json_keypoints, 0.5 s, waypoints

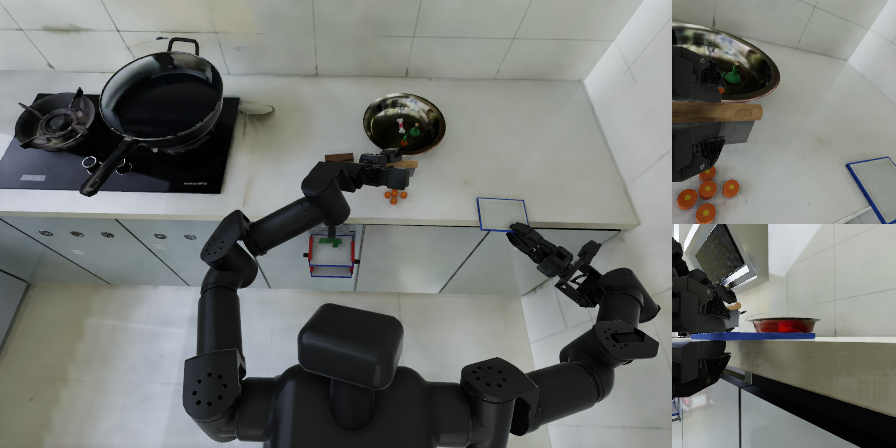R 486 -476 4, 73 69 0, 0 0 -100, 7. L 641 -135 98, 57 -61 -56, -70 0 -71, 20. Camera -13 26 961, 47 1 -88, 3 -100 0
{"right": {"points": [398.6, -558.4, 3.8, 485.9, -476.0, 17.5, 485.9, -476.0, -9.7]}, "left": {"points": [573.2, -62.7, 164.6, 627.4, -135.4, 83.6, 655.4, -135.4, 112.1]}}

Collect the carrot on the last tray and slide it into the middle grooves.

{"right": {"points": [354.5, -550.2, 15.7, 441.8, -467.9, 26.1, 441.8, -467.8, 6.1]}, "left": {"points": [573.1, -62.6, 164.4, 632.2, -135.5, 88.5, 650.5, -135.4, 107.3]}}
